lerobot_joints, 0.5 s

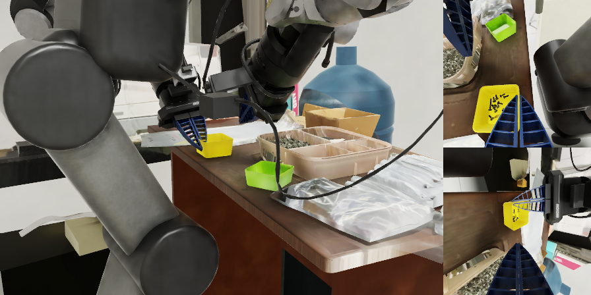R joints -18 -58 57 -130 130 -35 -22, 202 -1 86, 9 73 -67, 8 67 74, 0. L joints 14 41 -22 -116 -104 -61 2, 147 76 23, -3 -76 -65, -98 14 -11, 2. Camera -297 -723 267, 51 82 -26, 85 -53 0
{"right_j1.pos": -18.0, "right_j2.pos": -58.4, "right_j3.pos": 56.5, "right_j4.pos": -130.0, "right_j5.pos": 130.1, "right_j6.pos": -34.9, "right_j7.pos": -22.2, "right_grip.pos": 0, "left_j1.pos": 14.4, "left_j2.pos": 41.4, "left_j3.pos": -22.1, "left_j4.pos": -116.3, "left_j5.pos": -103.5, "left_j6.pos": -61.0, "left_j7.pos": 2.1, "left_grip.pos": 2}

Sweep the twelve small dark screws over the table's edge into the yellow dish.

{"right_j1.pos": -18.0, "right_j2.pos": -58.4, "right_j3.pos": 56.5, "right_j4.pos": -130.0, "right_j5.pos": 130.1, "right_j6.pos": -34.9, "right_j7.pos": -22.2, "right_grip.pos": 25, "left_j1.pos": 14.0, "left_j2.pos": 41.2, "left_j3.pos": -22.4, "left_j4.pos": -116.1, "left_j5.pos": -103.7, "left_j6.pos": -61.1, "left_j7.pos": 1.4, "left_grip.pos": 25}
